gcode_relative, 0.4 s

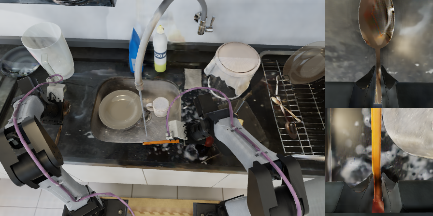R 260 -92 58, 3 50 -86, 98 13 11, 12. L 320 426 43, 35 3 -94, -3 -100 -5, 7. Camera -32 0 849, 48 1 -88, 4 -100 1

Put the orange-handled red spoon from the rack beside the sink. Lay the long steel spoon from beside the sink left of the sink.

T1 G91 G1 X-3.5 Y-0.7 Z-13.4 A-0.7 B2.6 C0.1 S0.0
T2 G91 G1 X-1.2 Y-0.9 Z-8.5 A-0.8 B1.2 C0.0 S0.0
